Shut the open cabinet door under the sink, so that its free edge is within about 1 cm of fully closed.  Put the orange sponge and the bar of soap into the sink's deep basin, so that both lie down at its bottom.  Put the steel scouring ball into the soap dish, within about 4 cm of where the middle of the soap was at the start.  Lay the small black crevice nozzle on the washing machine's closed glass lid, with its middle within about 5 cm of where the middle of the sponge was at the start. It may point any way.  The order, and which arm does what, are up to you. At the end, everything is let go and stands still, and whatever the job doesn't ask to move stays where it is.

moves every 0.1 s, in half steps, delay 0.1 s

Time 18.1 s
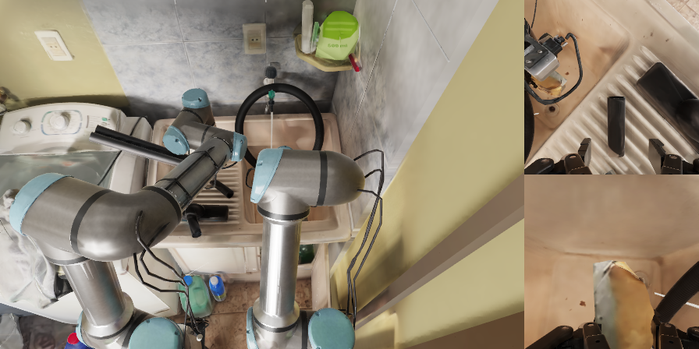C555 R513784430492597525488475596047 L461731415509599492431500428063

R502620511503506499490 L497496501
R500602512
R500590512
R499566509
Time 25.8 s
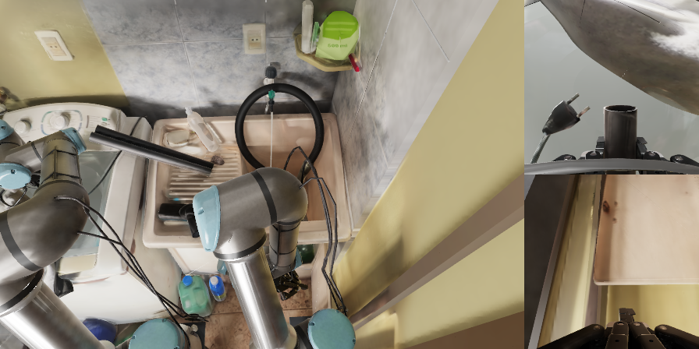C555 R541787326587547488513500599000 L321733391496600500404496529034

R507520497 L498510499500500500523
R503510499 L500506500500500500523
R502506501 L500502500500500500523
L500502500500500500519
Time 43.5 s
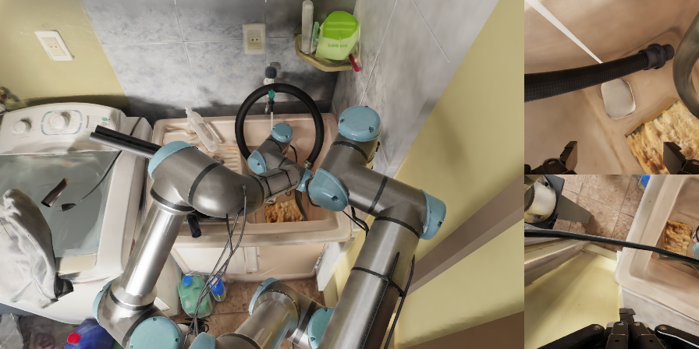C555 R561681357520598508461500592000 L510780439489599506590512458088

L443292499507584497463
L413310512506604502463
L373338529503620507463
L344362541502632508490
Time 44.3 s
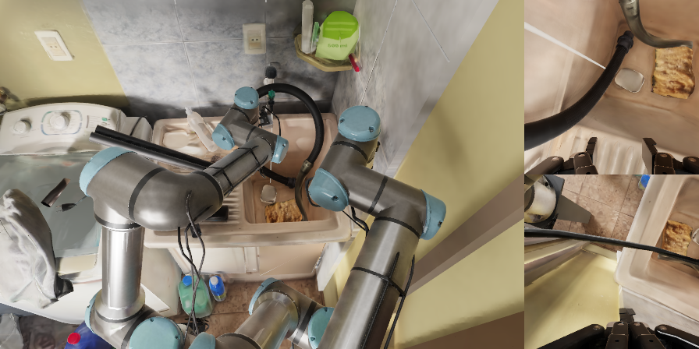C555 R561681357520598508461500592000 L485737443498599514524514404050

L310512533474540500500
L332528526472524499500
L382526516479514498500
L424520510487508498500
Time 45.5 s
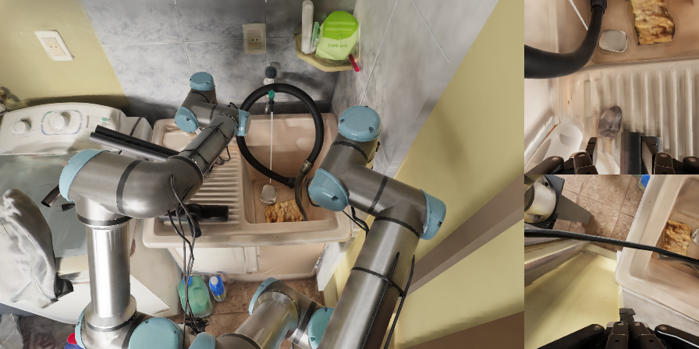C555 R561681357520598508461500592000 L454739449500600499500499400050

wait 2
L504532505498496499500
L505566511496494499500
L507600514493490500500
L506622516490490501500
L503614514493492500500
L500602512496494499500
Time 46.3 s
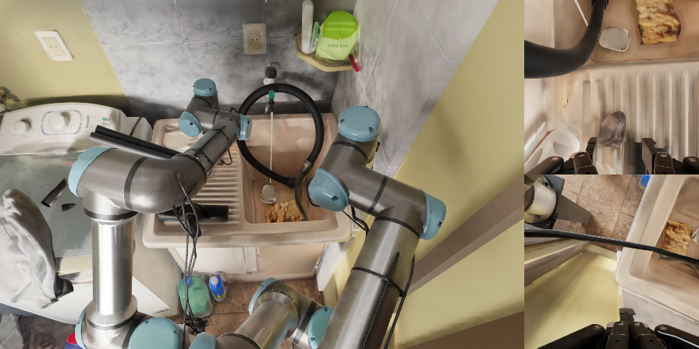C555 R561681357520598508461500592000 L455747450500600497503497400050

L496588509
L494580506
L494560501
L496540499
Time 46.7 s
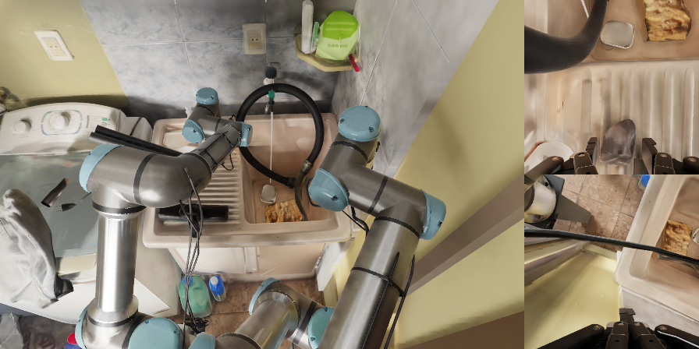C555 R561681357520598508461500592000 L455759451500600495505495400050

L496524499
L497512498
L498506499
hold
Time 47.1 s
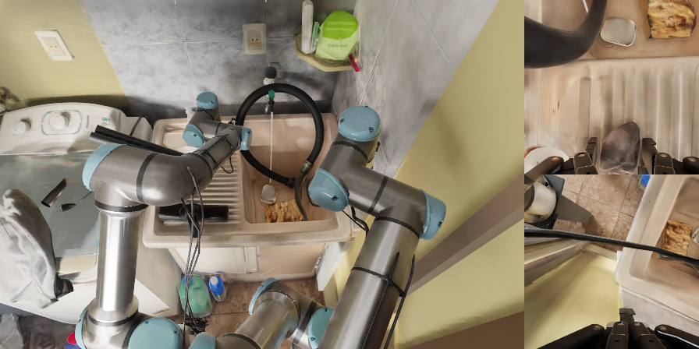C555 R561681357520598508461500592000 L455764451501600495505495400050

hold
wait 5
L499496502
L501496503
L501496503
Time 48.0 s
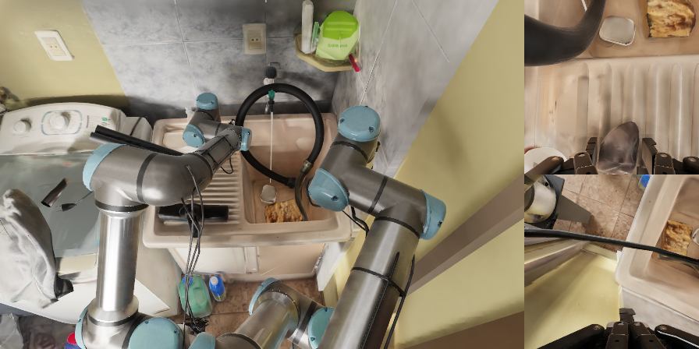C555 R561681357520598508461500592000 L454765451500600494505494400050

hold
hold
hold
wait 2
L499500502500500500460
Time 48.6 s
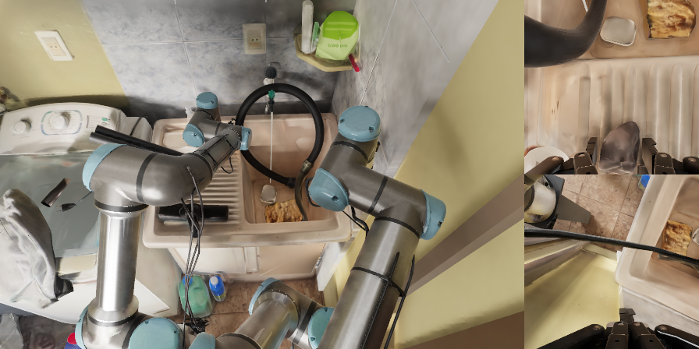C555 R561681357520598508461500592000 L454764451501600495505495400050

L499500502500500500460
L499500502500500500460
hold
L500502500499500502463
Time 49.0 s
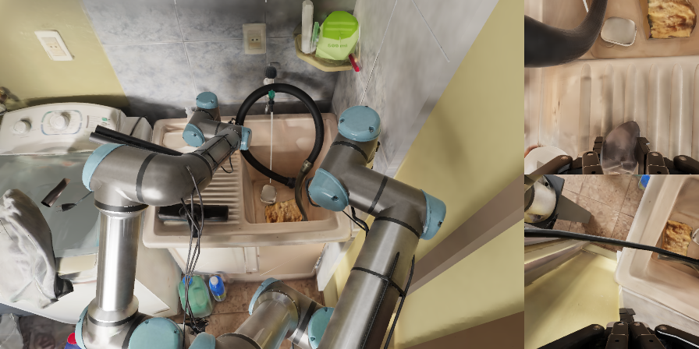C555 R561681357520598508461500592000 L454764452501600495505495400037

L500502500497500501466
L500504500497500501466
L500504500497500501466
L501504498
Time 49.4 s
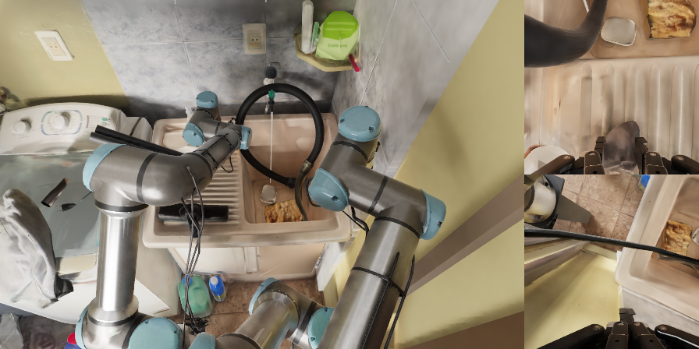C555 R561681357520598508461500592000 L454764452500600495505495400035

hold
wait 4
L500470500
L502442501
L499410502
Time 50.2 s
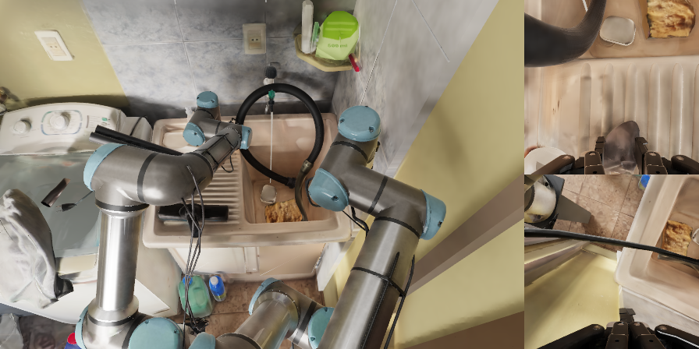C555 R561681357520598508461500592000 L454764451500600494505494400035

L497382505
L476366511516510498490
L457356515530520498490
L420366524540530498490
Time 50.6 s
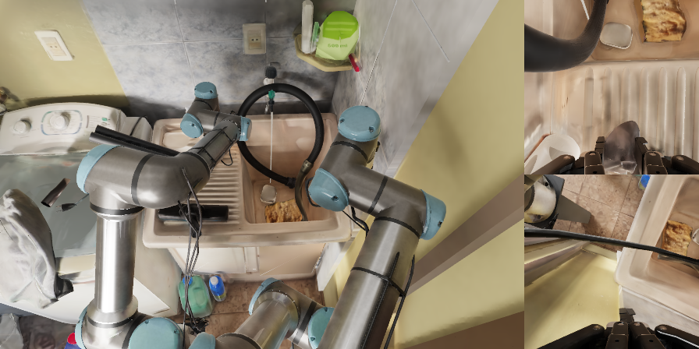C555 R561681357520598508461500592000 L454752452500600495504495400035

L392380530547534497490
L367420535537528498490
L351454541524520499490
L343486543514512500490
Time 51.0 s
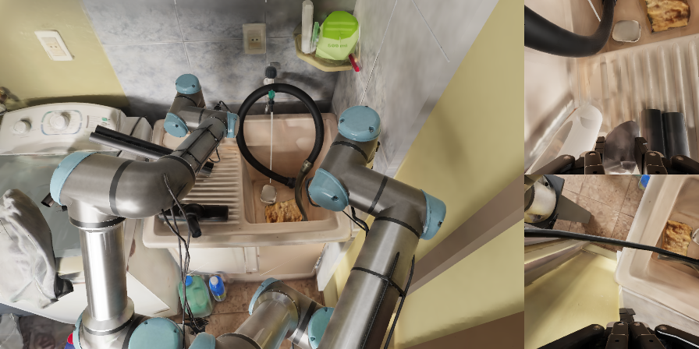C555 R561681357520598508461500592000 L443738455502599511492511401035

L339506545506506499490
L359524544
L377536538
L410546532
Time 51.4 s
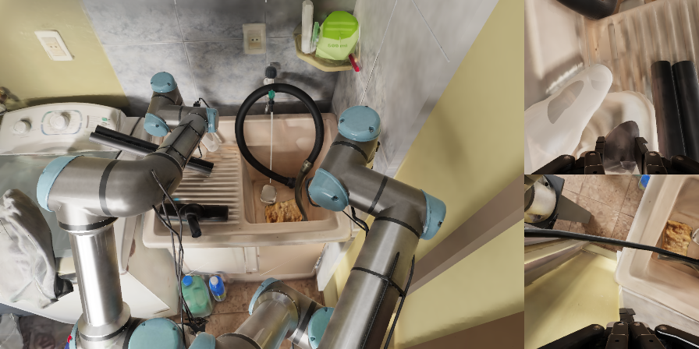C555 R561681357520598508461500592000 L425738460503599515488515402035

L437554526
L460558521
L475562520
L484548513
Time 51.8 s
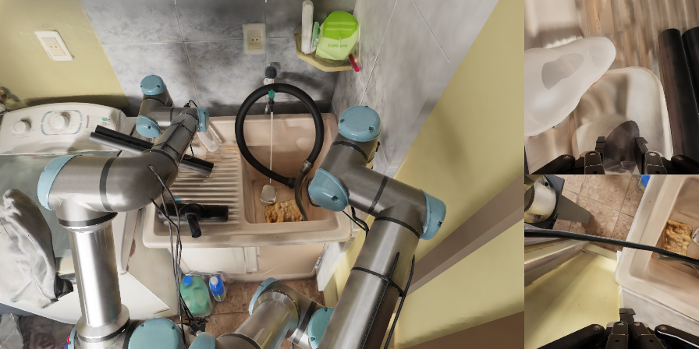C555 R561681357520598508461500592000 L416744464503599515488515402035

L492532509
L494518506500500500514
L498508503500500500514
L498504503500500500514
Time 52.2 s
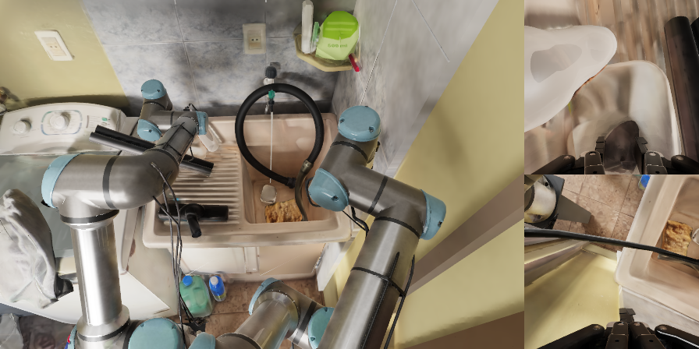C555 R561681357520598508461500592000 L415749465503599515488515402035

L498500503500500500514
L499500502500500500512
hold
hold
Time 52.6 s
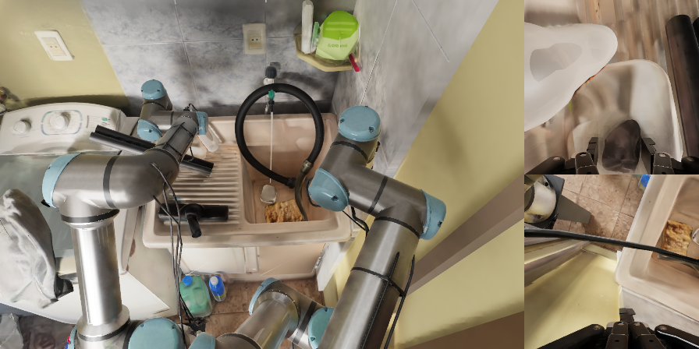C555 R561681357520598508461500592000 L415749465503599515488515402049

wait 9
L501470496
L499442490
L500404481
L500372474
L502350453502500501539
